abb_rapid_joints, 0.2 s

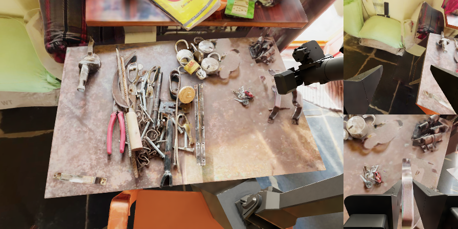R joints -52 109 85 -49 -21 -48, 309 -603 88, 45 1 -89, -1 -100 -1, 14. L joints 0 71 75 -43 0 0, 360 315 276, 77 1 -64, 1 -100 0, 86. Camera 188 -131 564, 30 -15 -94, -41 -91 1
T_ROB_R: MoveAbsJ [-51.5,109.1,84.9,-48.6,-20.7,-47.9], vmax, fine, tool0;
T_ROB_R: g_MoveTo 14.3;
T_ROB_L: MoveAbsJ [0.4,71.0,74.8,-43.4,0.0,-0.1], vmax, fine, tool0;
T_ROB_L: g_MoveTo 86.0;

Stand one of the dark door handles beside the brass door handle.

T_ROB_R: MoveAbsJ [-45.1,100.0,77.0,-48.9,-20.0,-45.5], vmax, fine, tool0;
T_ROB_R: g_MoveTo 0.0;
